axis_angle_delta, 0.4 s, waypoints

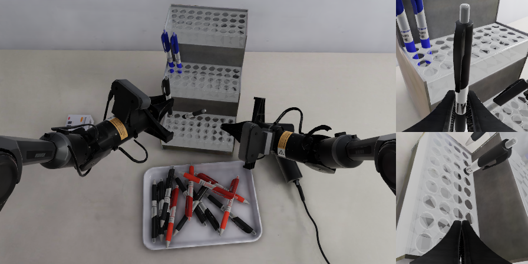R 424 -38 75, 46 80 -38, 74 -11 66, 0. L 440 105 147, 74 -61 -28, -64 -77 -2, 10. Camera 12 5 718, 52 4 -85, 4 -100 -2

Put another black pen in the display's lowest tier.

right position: -0.5 0.0 -0.9; rotation: -0.54 0.84 0.06 1.8
left position: 1.2 -1.2 -0.1; rotation: -0.93 -0.26 -0.26 1.5; gripper: 0.0
